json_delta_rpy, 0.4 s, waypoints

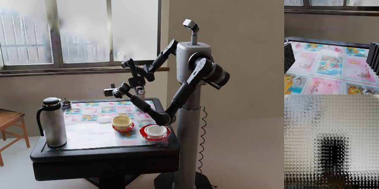R 367 -223 160, -25 43 -87, 87 49 0, 66. L 606 -61 247, 18 -96 -20, -98 -18 0, 80. Camera 567 1775 878, -10 -93 -34, -99 11 0

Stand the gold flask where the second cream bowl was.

{"right": {"position": {"x": -0.7, "y": -0.8, "z": -1.4}, "rotation": {"roll": 0.0, "pitch": 0.2, "yaw": -0.1}, "grip": 1.00}, "left": {"position": {"x": 0.1, "y": 0.0, "z": 0.0}}}
